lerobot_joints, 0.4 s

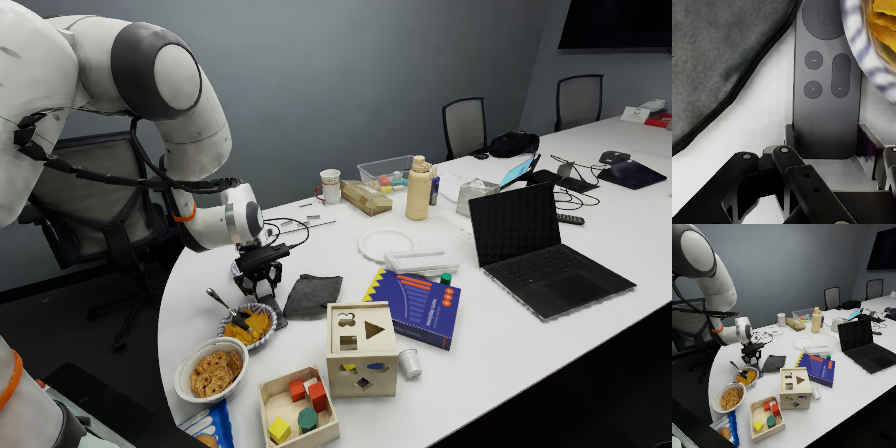R joints 1 46 8 -117 -32 150 -21, 509 75 15, -14 -18 -97, -82 57 1, 46. Camera 23 -415 646, 77 38 -51, 42 -91 -5
{"j1.pos": 0.5, "j2.pos": 45.7, "j3.pos": 8.2, "j4.pos": -116.6, "j5.pos": -32.1, "j6.pos": 150.0, "j7.pos": -21.3, "grip.pos": 53}

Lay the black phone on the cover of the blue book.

{"j1.pos": 0.7, "j2.pos": 46.3, "j3.pos": 8.7, "j4.pos": -114.7, "j5.pos": -31.6, "j6.pos": 149.1, "j7.pos": -21.5, "grip.pos": 6}
